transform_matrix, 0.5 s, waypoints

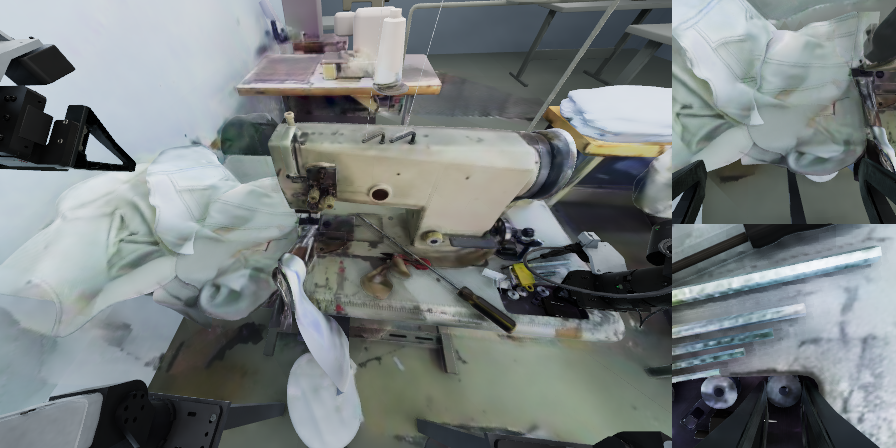R 277 -447 1, 30 0 -95, -2 -100 -1, 25. L 271 354 322, 50 -1 -87, 0 -100 1, 98. Camera 61 5 476, 62 9 -78, 9 -100 -5
right matrix: 0.954 -0.018 0.299 0.277 -0.020 -1.000 0.005 -0.447 0.299 -0.011 -0.954 0.001; gripper: 0.025
left matrix: 0.869 -0.004 0.495 0.271 0.000 -1.000 -0.008 0.354 0.495 0.007 -0.869 0.322; gripper: 0.098

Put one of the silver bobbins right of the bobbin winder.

right matrix: 0.955 -0.004 0.297 0.277 -0.005 -1.000 0.005 -0.448 0.297 -0.006 -0.955 0.000; gripper: 0.015
